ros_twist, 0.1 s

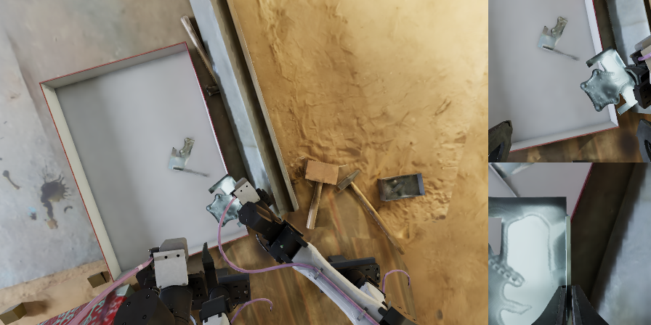R 337 121 162, 42 32 -85, 56 -83 -4, 4. L 269 276 412, 44 -2 -90, 2 -100 3, 90. Camera 475 166 904, -6 -7 -100, -9 -99 8

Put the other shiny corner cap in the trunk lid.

right_twist: {linear: {x: -0.046, y: 0.122, z: -0.064}, angular: {x: 0.02, y: -0.02, z: 0.07}}
right_gripper: {position: 0.000}
left_twist: {linear: {x: 0.000, y: 0.000, z: 0.000}, angular: {x: 0.00, y: 0.00, z: 0.00}}
left_gripper: {position: 0.090}
